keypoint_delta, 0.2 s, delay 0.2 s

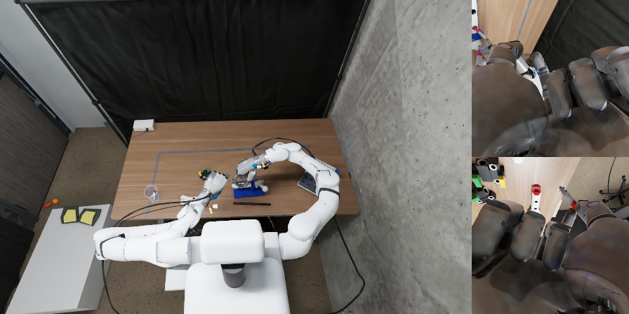R 9 1191 583, -17 87 -47, 92 -4 -40, 4, tips -55 -157 226, -54 -168 228, -30 -144 134, -9 -147 131, 10 -154 123. L -72 1114 581, 2 79 62, 31 -59 74, 16, tips -58 155 221, -57 179 222, -30 153 127, -9 155 123, 10 161 115. Camera 1392, -1 84 54, 100 1 0

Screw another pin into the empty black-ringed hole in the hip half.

R454496511502497494494498498t500500500i500500500 L474518473495485514501495508t500501500i500499500
